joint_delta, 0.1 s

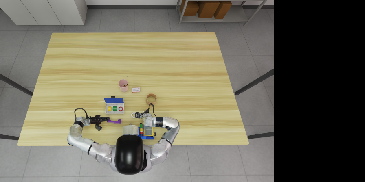R joints -66 -44 72 -29 34 83 17, 275 -84 75, 36 6 -93, -93 4 -36, 32. L joints -63 78 -104 23 62 -38 57, 238 178 89, 22 -84 -49, -1 -51 86, 12. Camera 14 -26 1101, 40 0 -92, 0 -100 0

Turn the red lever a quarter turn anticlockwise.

R506533509528483528471501 L500500500500500500500493
